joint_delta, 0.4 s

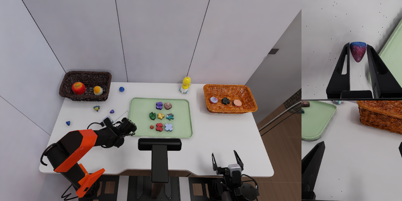R joints -1 2 -2 2 5 -11, 127 -319 125, 100 7 -6, 8 -98 19, 94. L joints -45 94 -41 10 37 -77, 279 203 47, 63 18 -75, 57 -77 29, 21. Camera -111 29 900, 56 0 -83, 2 -100 2

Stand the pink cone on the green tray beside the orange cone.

L537549311688347410479
